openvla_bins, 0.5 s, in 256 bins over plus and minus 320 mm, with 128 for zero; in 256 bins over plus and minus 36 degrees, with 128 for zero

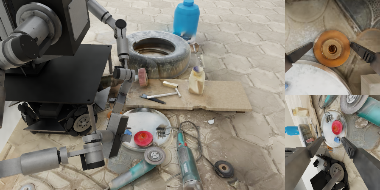R -66 167 996, 29 12 95, -29 96 -3, 45. L -168 109 1345, -37 68 63, 12 -64 76, 90. Camera 970, 0 -77 -64

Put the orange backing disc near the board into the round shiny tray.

128 128 128 128 128 128 126 128 129 128 128 128 128 251
